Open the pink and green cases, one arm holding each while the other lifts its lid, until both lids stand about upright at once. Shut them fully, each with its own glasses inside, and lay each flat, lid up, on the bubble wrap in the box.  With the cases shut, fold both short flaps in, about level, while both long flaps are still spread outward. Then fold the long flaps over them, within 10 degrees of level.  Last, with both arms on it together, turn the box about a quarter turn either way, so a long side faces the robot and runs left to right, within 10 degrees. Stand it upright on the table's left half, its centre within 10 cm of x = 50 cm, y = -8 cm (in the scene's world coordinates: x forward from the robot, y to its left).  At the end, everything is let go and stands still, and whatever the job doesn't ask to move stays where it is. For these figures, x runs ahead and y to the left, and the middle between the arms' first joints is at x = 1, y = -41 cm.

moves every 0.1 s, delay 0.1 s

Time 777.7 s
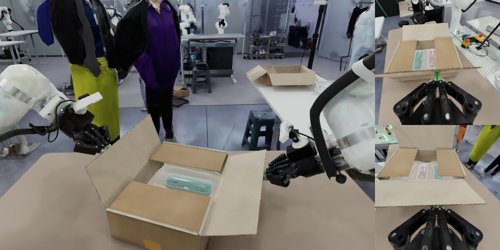C526 R540605393423557530537500593000e587506274 L447594397576557469462500407002e391510308

R478474509 L532505489
R475478509 L531509489
R473483512 L529515490
R471487513 L526520491
R470490514 L524522491
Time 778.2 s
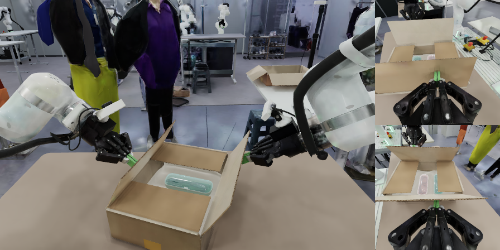C526 R526595398423557530536500593000e586506274 L462601391576557469463499407002e394510307

R469496514 L519525495
R468501514 L513527497
R467504514 L510529498
R469509515 L506502500
R470513515 L503476501
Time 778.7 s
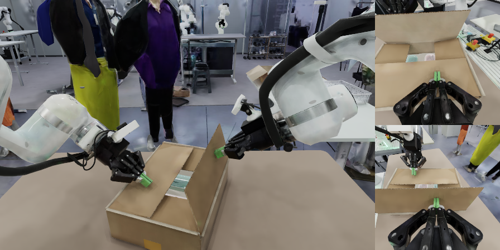C526 R510597404423557530536501593000e584508284 L468609390576557469463500407002e396511308

R471516514 L499462501
R475521512 L498481498
R480526510
R484529508 L501505501
R490516507
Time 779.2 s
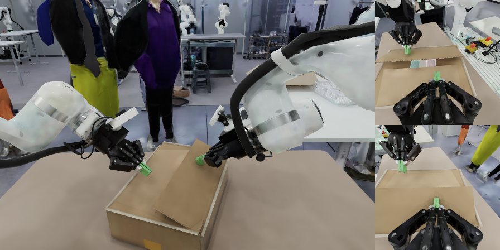C526 R499609409423557529536501593000e583510296 L468602389576557469463500407002e394509305

R496507504
R499505501
R499499500
R499490501
R499485501
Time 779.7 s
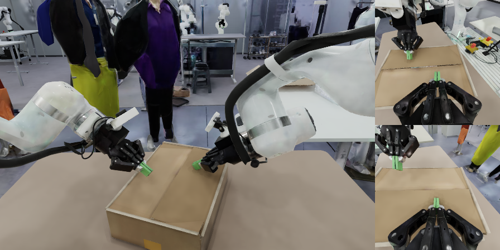C526 R499609410423557530537500593000e582511299 L468601390576557469463500407002e395509305

R499488499
R500493499
R500494500
R500493500
R500493500
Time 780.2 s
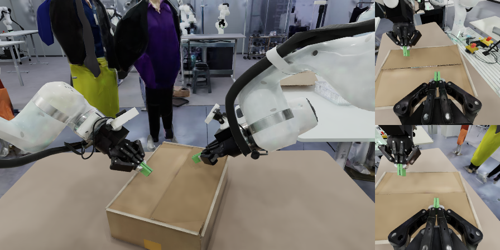C526 R499603409423557530537500593000e582510296 L468602390576557469463500407002e395509306

R500493500
R500495500
R500498500
hold
hold
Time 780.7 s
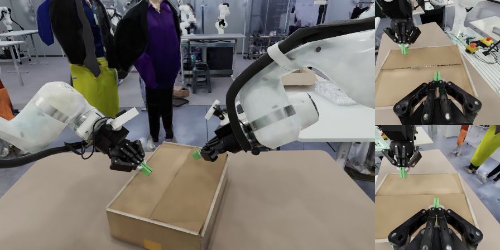C526 R499601409423557530537500593000e582510295 L468602390576557469463500407002e394509304

hold
hold
R500502508494505497514 L498501495497494506498
R500503516488511495506 L497502490493488511498
R499502520487513494511 L497500484493487513498
R499502518488513495500 L496500485493487513498
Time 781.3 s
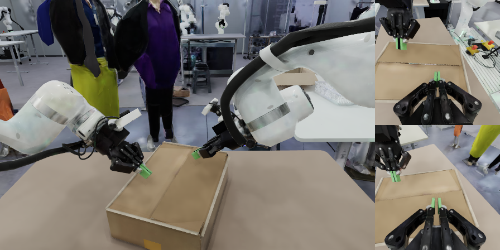C526 R499602415431566531551513585011e582511298 L467602386572565476480487403002e392508299

R502503518487513495512 L495503487492487513498
R500502518487513495506 L497502487492488512498
R500503519487513495512 L496501486493488512498
R501502518488513495508 L496501487493487513498
R501501518487513495512 L496502486493487513498
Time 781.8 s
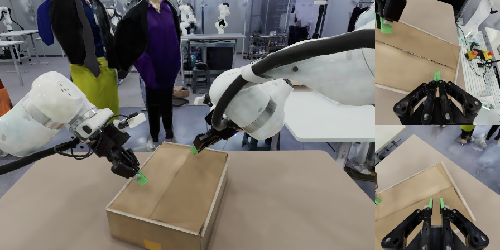C526 R500604424445578529571526565029e580515306 L465603379561577482508471405002e388506289

R500501518487513495507 L496502487493487513498
R500502519488513495511 L495502488493487513498
R500502519489514495507 L495501487493487513498
R500502518491515495512 L494501487492487512498
R500501518492516494507 L494502488492487512498
